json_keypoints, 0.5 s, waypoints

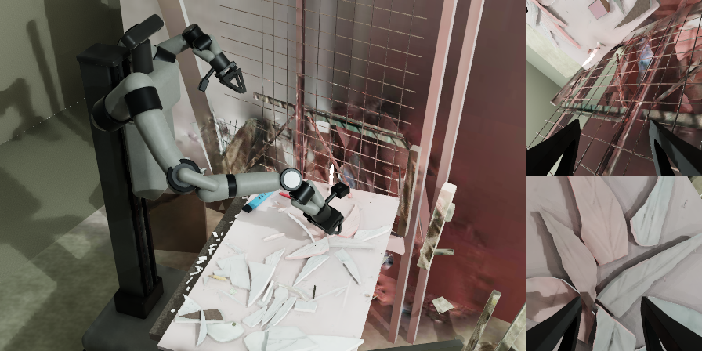R 585 -32 62, 27 47 -84, 88 -48 1, 47. L 187 257 308, 65 0 -76, -51 74 -44, 56. Camera 883 -1453 1231, -28 78 -56, 94 34 0
{"right": {"points": [552.4, -88.9, 162.7, 555.4, -16.3, 61.4, 614.5, -48.7, 62.4]}, "left": {"points": [108.0, 257.2, 399.2, 167.5, 285.1, 291.8, 205.7, 228.9, 325.1]}}

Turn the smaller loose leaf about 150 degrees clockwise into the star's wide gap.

{"right": {"points": [491.9, -168.6, 193.7, 453.4, -127.4, 82.3, 521.4, -139.5, 75.9]}, "left": {"points": [119.9, 256.7, 364.7, 127.0, 248.9, 239.1, 190.8, 216.7, 268.4]}}
